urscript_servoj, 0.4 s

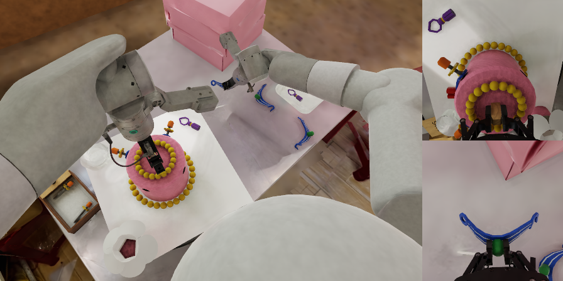R joints 76 40 -101 -63 119 36 -31, 601 -301 64, 43 -3 -90, -5 -100 1, 15. L joints -141 13 129 -96 -79 51 -57, 360 43 334, -1 0 -100, -100 -3 1, 14. Camera 108 37 897, 37 -19 -91, -47 -89 0
servoj([1.3308, 0.7012, -1.7556, -1.1052, 2.0824, 0.6285, -0.5415]) # right
rq_move(199) # right
servoj([-2.4589, 0.2183, 2.2509, -1.6689, -1.3755, 0.8952, -0.9893]) # left
rq_move(205) # left

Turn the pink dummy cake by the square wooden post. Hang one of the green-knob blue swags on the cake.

rq_move(246) # right
servoj([-2.4620, 0.2213, 2.2471, -1.6709, -1.3756, 0.8968, -0.9873]) # left
rq_move(140) # left
